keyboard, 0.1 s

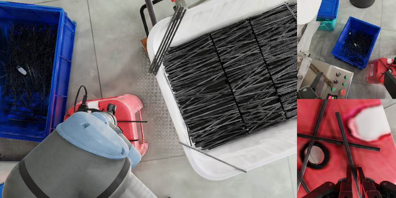R -166 1253 -60, 0 100 0, 26 0 97, 11. L -559 472 -287, -17 87 47, 95 1 31, 88. Camera 1596, -2 100 2, 100 2 0

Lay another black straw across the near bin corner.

R> e5 x1
